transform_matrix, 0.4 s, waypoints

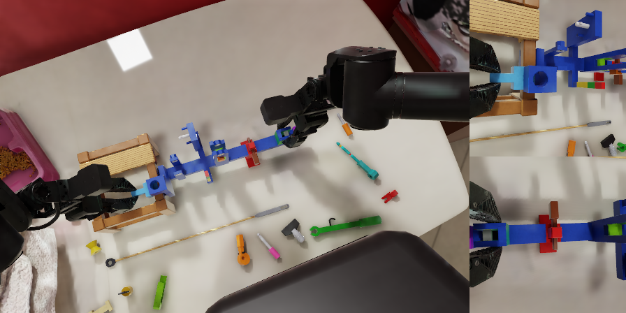R 381 -178 94, 1 26 -97, 100 -3 0, 30. L 352 218 132, 1 -50 -87, -100 1 -2, 13. Camera 168 29 942, 23 -8 -97, -33 -94 0
right matrix: 0.024 1.000 0.009 0.381 0.965 -0.026 0.259 -0.178 0.259 0.002 -0.966 0.094; gripper: 0.030
left matrix: -0.021 -1.000 0.009 0.352 -0.866 0.013 -0.500 0.218 0.500 -0.018 -0.866 0.132; gripper: 0.013

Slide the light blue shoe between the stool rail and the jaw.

right matrix: 0.019 1.000 0.010 0.380 0.965 -0.021 0.263 -0.174 0.263 0.005 -0.965 0.093; gripper: 0.000
left matrix: -0.029 -1.000 0.004 0.352 -0.870 0.024 -0.492 0.208 0.492 -0.018 -0.870 0.132; gripper: 0.000
